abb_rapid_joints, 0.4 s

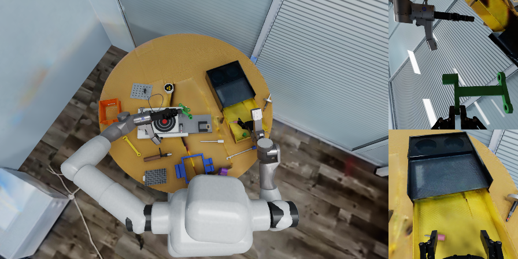R joints -9 14 1 -125 6 62 7, 461 -236 97, 79 11 -61, 15 -99 1, 70. L joints -87 54 122 -79 60 -3 64, 458 110 230, 18 -98 4, 69 10 -71, 8. Camera 38 52 1227, 31 -1 -95, -2 -100 0
T_ROB_R: MoveAbsJ [-8.5,14.0,1.3,-125.1,6.3,61.7,6.9], vmax, fine, tool0;
T_ROB_R: g_MoveTo 70.2;
T_ROB_L: MoveAbsJ [-87.0,54.2,122.1,-79.5,59.6,-3.3,63.9], vmax, fine, tool0;
T_ROB_L: g_MoveTo 7.7;

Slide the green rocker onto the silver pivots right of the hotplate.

T_ROB_L: MoveAbsJ [-93.4,54.8,123.6,-80.2,73.4,-2.3,62.7], vmax, fine, tool0;
T_ROB_L: g_MoveTo 0.0;
